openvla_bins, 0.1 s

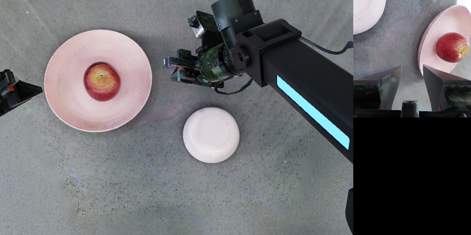R 8 -77 666, -58 12 81, -81 -6 -58, 33. L -277 -44 649, 57 -15 81, -75 31 59, 40. Camera 719, 0 -22 -98

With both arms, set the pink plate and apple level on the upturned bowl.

126 128 130 129 129 128 101 125 127 129 128 126 130 111
